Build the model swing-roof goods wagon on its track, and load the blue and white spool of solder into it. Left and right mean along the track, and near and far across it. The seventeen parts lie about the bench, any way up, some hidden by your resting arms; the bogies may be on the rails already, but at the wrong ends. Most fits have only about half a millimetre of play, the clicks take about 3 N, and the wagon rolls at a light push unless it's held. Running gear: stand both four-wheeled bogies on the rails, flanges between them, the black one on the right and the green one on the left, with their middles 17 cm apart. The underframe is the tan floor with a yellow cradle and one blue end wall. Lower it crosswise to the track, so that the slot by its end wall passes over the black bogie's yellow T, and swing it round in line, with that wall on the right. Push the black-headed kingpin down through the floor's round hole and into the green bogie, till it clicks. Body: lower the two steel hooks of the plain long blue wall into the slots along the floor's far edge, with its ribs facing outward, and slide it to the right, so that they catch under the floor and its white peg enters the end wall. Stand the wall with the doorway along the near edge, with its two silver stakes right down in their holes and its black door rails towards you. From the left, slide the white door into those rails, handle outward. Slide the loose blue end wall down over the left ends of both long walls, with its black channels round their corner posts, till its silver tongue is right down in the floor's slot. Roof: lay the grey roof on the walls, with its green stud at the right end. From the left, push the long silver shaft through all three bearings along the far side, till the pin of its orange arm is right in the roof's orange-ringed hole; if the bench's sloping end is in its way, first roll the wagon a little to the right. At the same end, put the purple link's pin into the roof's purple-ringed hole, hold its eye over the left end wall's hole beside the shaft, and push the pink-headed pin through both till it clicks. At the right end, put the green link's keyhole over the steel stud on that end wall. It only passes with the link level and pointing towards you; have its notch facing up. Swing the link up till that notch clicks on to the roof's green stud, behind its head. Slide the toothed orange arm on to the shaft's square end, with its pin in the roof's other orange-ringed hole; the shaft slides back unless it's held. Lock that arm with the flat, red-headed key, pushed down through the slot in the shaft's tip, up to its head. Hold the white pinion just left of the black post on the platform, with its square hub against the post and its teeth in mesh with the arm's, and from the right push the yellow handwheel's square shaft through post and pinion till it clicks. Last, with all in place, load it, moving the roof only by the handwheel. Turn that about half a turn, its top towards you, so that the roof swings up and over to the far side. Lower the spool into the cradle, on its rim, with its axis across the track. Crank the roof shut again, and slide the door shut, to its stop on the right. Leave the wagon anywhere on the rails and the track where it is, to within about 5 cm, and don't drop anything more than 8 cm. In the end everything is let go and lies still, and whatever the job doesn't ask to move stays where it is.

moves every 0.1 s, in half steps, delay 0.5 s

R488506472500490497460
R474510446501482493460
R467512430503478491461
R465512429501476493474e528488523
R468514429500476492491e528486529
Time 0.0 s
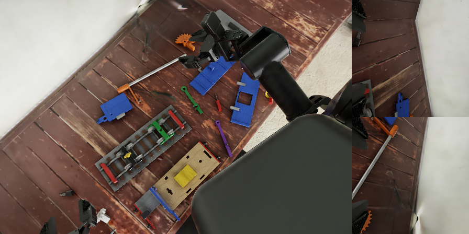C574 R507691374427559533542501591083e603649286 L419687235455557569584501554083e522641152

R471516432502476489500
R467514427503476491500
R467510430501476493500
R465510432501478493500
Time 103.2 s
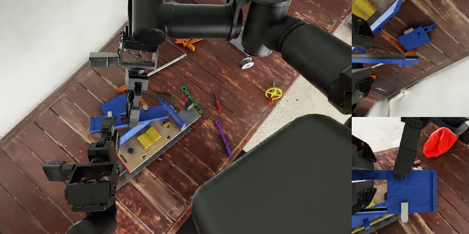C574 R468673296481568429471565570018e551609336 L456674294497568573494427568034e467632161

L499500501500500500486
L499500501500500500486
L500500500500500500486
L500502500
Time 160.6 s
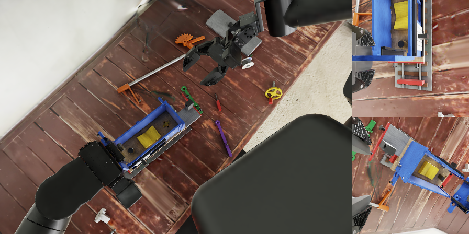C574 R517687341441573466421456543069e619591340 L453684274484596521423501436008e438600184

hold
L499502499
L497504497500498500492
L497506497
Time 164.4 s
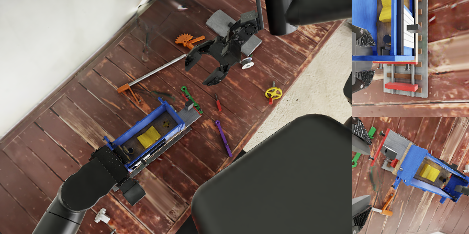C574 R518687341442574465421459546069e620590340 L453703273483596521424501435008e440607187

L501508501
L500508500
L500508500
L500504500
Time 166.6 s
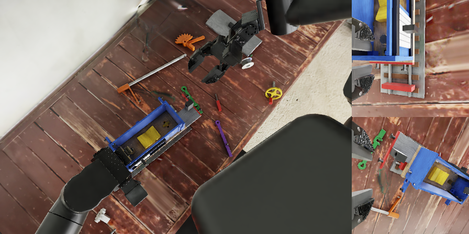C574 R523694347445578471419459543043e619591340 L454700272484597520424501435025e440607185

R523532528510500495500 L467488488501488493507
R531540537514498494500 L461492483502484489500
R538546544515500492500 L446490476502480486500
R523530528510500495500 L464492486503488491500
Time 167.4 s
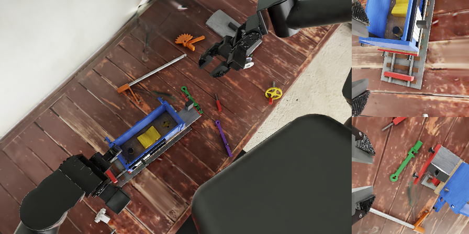C574 R534709361451586485416458536040e618595340 L444694265495598520437513423070e439601176

R526522530513496495500 L470494488503488491500
R535526544518494495500 L467492485504484487500
R546532554520494494500 L451492479501480487500
R528522532511496494500 L470492488503488491500e503504491
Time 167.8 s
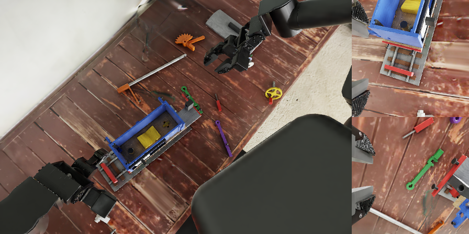C574 R541715368454589493414458530040e617597340 L437693262501598521447519417070e439598172

R528516532511494494500 L471492490503488491500e504506493
R534516546520490494500 L471496484502482486500
R541518555522490494500 L463496481502480486500
R541514555522486494500 L464494483502480486500
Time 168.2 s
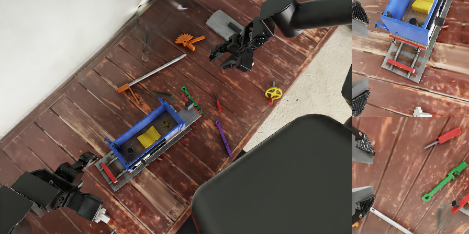C574 R547720377457590502412458521040e617598340 L431692259507597522457523413070e439597170

R543510557524484492500 L464494483502480483500
R533506547518488492500 L468494487501484487500
R530500547520486494500e503508494 L469494490501482487500
R533496556525478494500e504508496 L470492491504478481500
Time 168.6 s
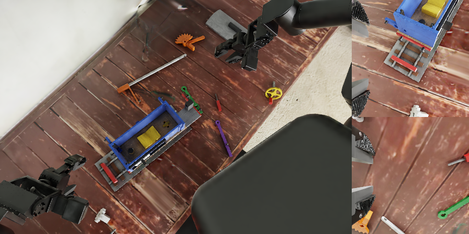C574 R554723385461591511409460510040e616599340 L425691256513596525469528409070e440598169

R524498536515488495500 L476494491502484489500
R521496533514486494500 L478496491501484490500
R525492543521476492500 L480496489502480483500
R531486549524474492500 L473498485504474479500
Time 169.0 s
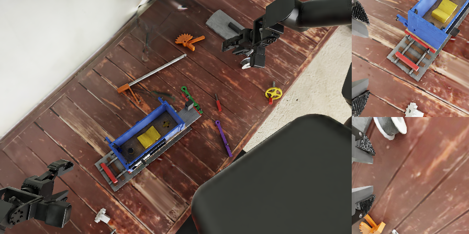C574 R562725395464591520407465493040e616600339 L420690253520594528484532406070e440598169

R530484544521474492500 L476498488504472479500
R527482539520474491500 L478498488502472477500
R522482538518472490500 L481498491502472477500
R519484532515472490500 L489502495501484487500
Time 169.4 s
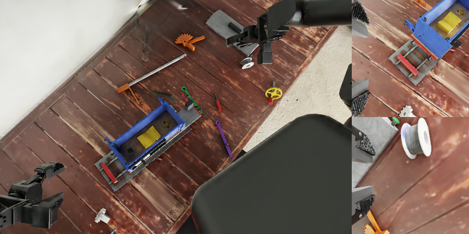C574 R568724404465589528407472475040e617600339 L415689251526591533501534406070e439598171

R515484528514476491500 L497504497
R510490518510484495500
R509490514507486496500
R509492514507484493500
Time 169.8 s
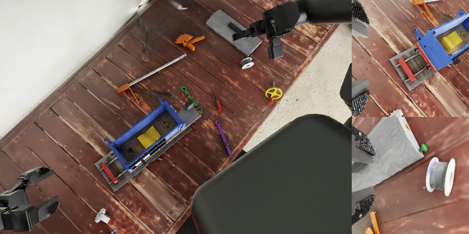C574 R573721411464587533414483452040e617599339 L411688249533585541525534410070e440600172

R509490517508484494500
R506492511506490497500
R507494510504490496500
R505492513505486494500
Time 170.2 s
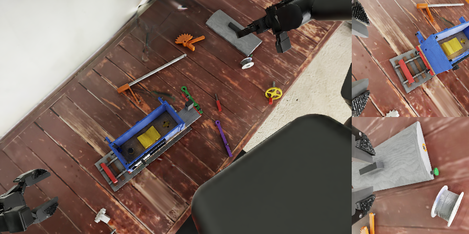C574 R576719414464587534421491439040e617598339 L410688248533585542527534410070e440601173

R508490515507486496500
R503492511504490498500
R503496506
R499498504
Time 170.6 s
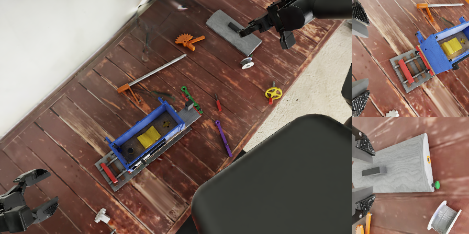C574 R577718416464587534427496431040e617598339 L410688248533584542528534410070e440601173

hold
hold
hold
hold
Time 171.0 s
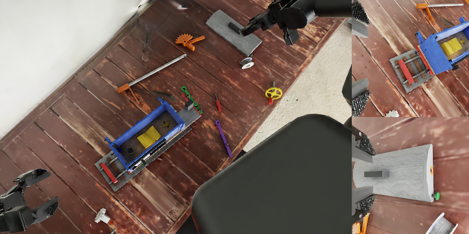C574 R578716418463587533432500426040e617598340 L410688249533584542527534410070e440601173

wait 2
R493518507
R489530512
R488532510
R496524513
R499514510
R496512507
R496512507
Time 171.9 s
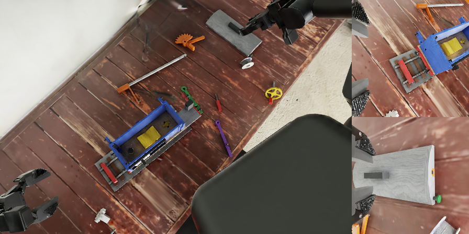C574 R576720419463587533433499426040e614601340 L410688249533584542527534410070e440601173

R493514504
R497512506
R497510506
R497510506
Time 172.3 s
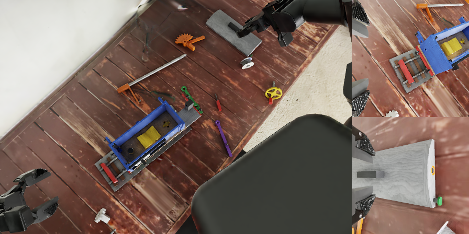C574 R576723421463587534432500426040e609607340 L410688249533584542527534410070e440601173

R499506504501500499460
R500502503501500499460
R500500500500500500469
R500500500500500500487
